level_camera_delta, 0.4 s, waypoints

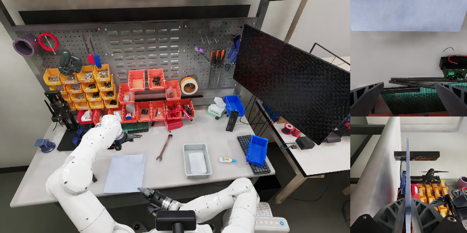R -193 1002 423, -89 0 46, 0 -100 0, 7. L -312 905 684, -2 92 39, -100 0 -4, 66. Camera 1058, 0 71 70, 100 0 0

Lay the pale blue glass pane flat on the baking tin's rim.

R608455516500500500493 L500500500500500500501
